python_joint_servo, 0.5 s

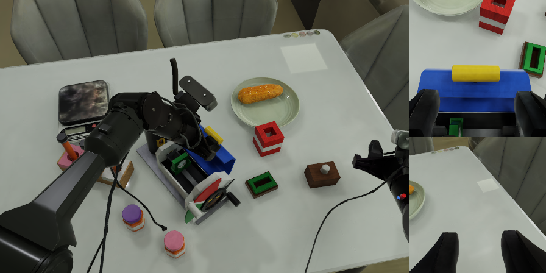R joints -26 68 -27 -7 -12 9, 317 -414 181, 85 -32 -43, -35 -93 -1, 34. L joints -35 120 -109 -21 53 37, 420 -54 167, 28 -51 -81, -88 -48 0, 61. Camera 13 7 743, 57 -9 -82, -16 -99 0
right.servo_j([-0.447, 1.190, -0.464, -0.130, -0.213, 0.152])
right.gripper.move(0.034)
left.servo_j([-0.606, 2.091, -1.897, -0.375, 0.919, 0.639])
left.gripper.move(0.061)

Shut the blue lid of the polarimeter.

right.gripper.move(0.035)
left.servo_j([-0.606, 2.095, -1.902, -0.389, 0.890, 0.636])
left.gripper.move(0.062)
